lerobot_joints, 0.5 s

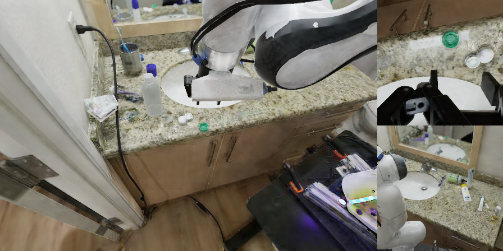R joints 24 1 17 -131 -18 135 81, 430 319 140, 19 -11 -98, 49 87 -1, 54. Camera 144 570 509, 51 -34 -79, -52 -86 3
{"j1.pos": 23.9, "j2.pos": 1.4, "j3.pos": 16.6, "j4.pos": -131.0, "j5.pos": -18.4, "j6.pos": 135.5, "j7.pos": 81.3, "grip.pos": 61}

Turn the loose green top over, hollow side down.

{"j1.pos": 30.7, "j2.pos": 10.0, "j3.pos": 18.1, "j4.pos": -130.8, "j5.pos": -55.3, "j6.pos": 128.8, "j7.pos": 122.2, "grip.pos": 61}
